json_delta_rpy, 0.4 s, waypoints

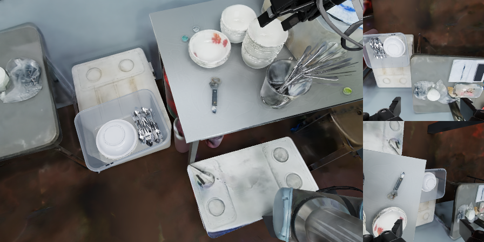R 452 -315 374, 24 51 -83, -11 86 50, 88. L 374 464 425, 48 2 -88, -1 100 1, 88. Camera 148 -4 756, 37 -13 -92, -32 -95 0

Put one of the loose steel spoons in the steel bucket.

{"right": {"position": {"x": 19.2, "y": 105.5, "z": -42.0}, "rotation": {"roll": 15.5, "pitch": 14.5, "yaw": 5.9}}}
